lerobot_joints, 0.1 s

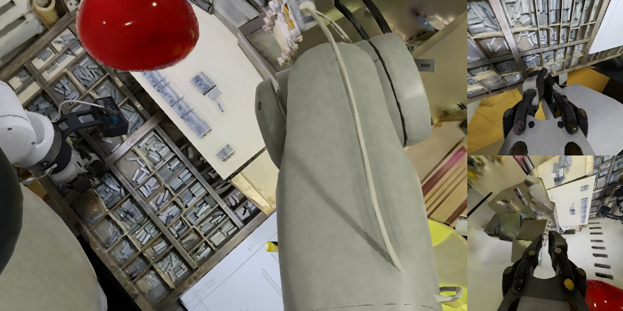R joints -108 70 131 -104 -141 13 -50, 418 -70 351, 27 20 -94, -90 40 -17, 12. L joints 116 -65 -69 -134 60 20 -72, 154 111 -11, 11 -37 -92, -15 -92 35, 0. Camera 231 -146 952, 13 13 -98, 73 -68 0
{"right_j1.pos": -107.9, "right_j2.pos": 70.4, "right_j3.pos": 131.2, "right_j4.pos": -103.8, "right_j5.pos": -140.7, "right_j6.pos": 12.8, "right_j7.pos": -50.1, "right_grip.pos": 10, "left_j1.pos": 116.4, "left_j2.pos": -64.8, "left_j3.pos": -69.0, "left_j4.pos": -133.6, "left_j5.pos": 59.8, "left_j6.pos": 20.4, "left_j7.pos": -72.0, "left_grip.pos": 0}

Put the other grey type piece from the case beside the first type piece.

{"right_j1.pos": -107.9, "right_j2.pos": 70.4, "right_j3.pos": 131.2, "right_j4.pos": -103.8, "right_j5.pos": -140.7, "right_j6.pos": 12.8, "right_j7.pos": -50.1, "right_grip.pos": 10, "left_j1.pos": 121.0, "left_j2.pos": -59.9, "left_j3.pos": -81.0, "left_j4.pos": -137.7, "left_j5.pos": 44.2, "left_j6.pos": 7.7, "left_j7.pos": -68.6, "left_grip.pos": 0}
